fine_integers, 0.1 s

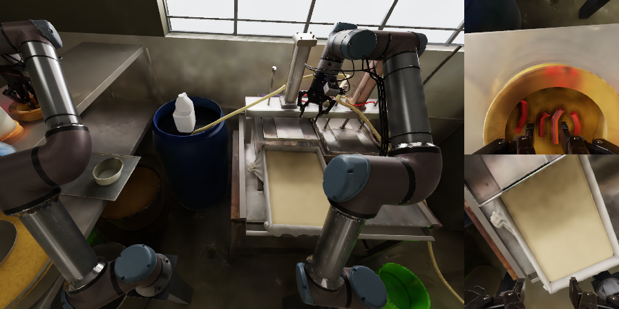R 529 -212 469, -28 13 -95, -42 -91 0, 55. L 462 895 494, 0 17 -99, -100 4 0, 33. Camera -128 57 934, 67 4 -74, 9 -100 2
52911,-21197,46876,-29684,6600,4730,5488,46243,89459,49412,-20906,21717,1847,3278

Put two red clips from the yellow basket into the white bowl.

52914,-21201,46884,-29686,6601,4733,5522,46187,89672,48094,-20898,21693,1811,3212
